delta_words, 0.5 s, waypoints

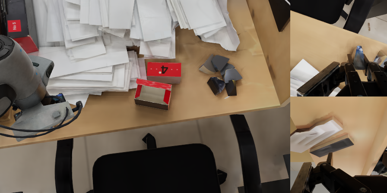R 445 457 410, -6 86 50, -99 2 -15, 87. L -303 831 207, -2 99 -15, -88 -9 -47, 20. Camera 861, -4 95 31, 100 5 0

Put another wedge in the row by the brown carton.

R open 1 L left 3 down 1 away 2 cw 1 close 20
